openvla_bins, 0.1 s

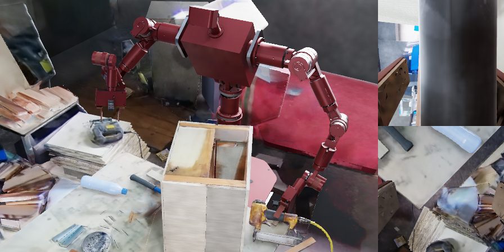R -381 -38 2076, -10 93 35, -97 -2 -22, 74. L 376 402 1858, -59 58 -55, 2 69 72, 52. Camera 1450, 0 -83 -56

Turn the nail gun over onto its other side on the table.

128 128 128 128 128 128 255 128 130 128 131 129 128 167
